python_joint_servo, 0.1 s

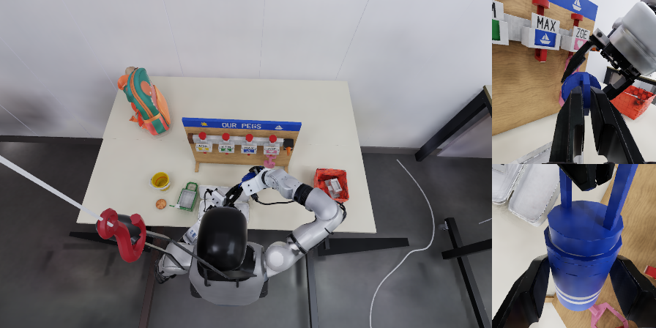R joints -122 -73 112 -21 32 10 31, 313 -66 146, 38 43 -82, 70 45 55, 50. L joints -8 24 -31 -37 -25 10 5, 263 -19 170, 74 -64 18, -67 -73 15, 5. Camera -107 -45 1069, 46 1 -89, 4 -100 1
right.servo_j([-2.126, -1.272, 1.959, -0.360, 0.550, 0.182, 0.543])
right.gripper.move(0.050)
left.servo_j([-0.142, 0.414, -0.550, -0.653, -0.439, 0.175, 0.096])
left.gripper.move(0.005)

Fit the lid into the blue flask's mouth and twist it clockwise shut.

right.servo_j([-2.122, -1.269, 1.958, -0.355, 0.548, 0.167, 0.548])
right.gripper.move(0.008)
left.servo_j([-0.158, 0.444, -0.543, -0.636, -0.422, 0.158, 0.061])
left.gripper.move(0.000)
